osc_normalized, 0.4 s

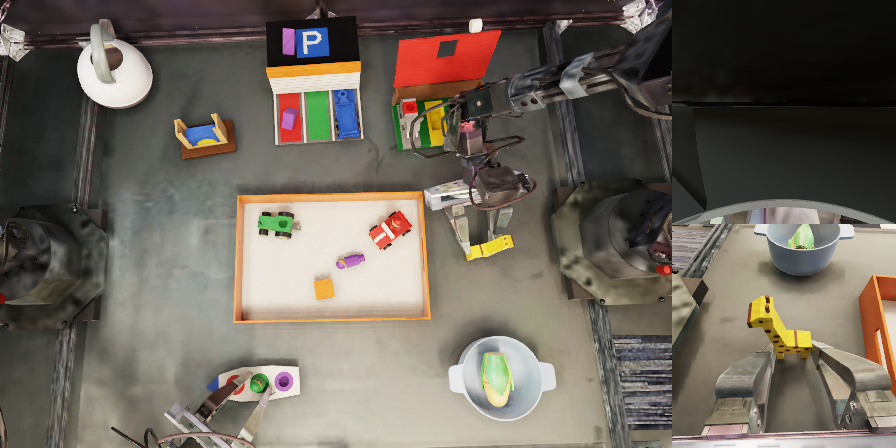R 3 -243 36, -86 -15 -49, -17 99 0, 36. L -200 120 33, 74 -62 -27, 64 76 0, 31. Camera -108 -17 725, 22 1 -98, -4 -100 -2

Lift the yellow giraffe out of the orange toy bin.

[-0.002, 0.013, -0.026, 0.008, -0.009, 0.012, 0.19, 0.000, 0.000, 0.000, 0.000, 0.000, 0.000, 0.01]
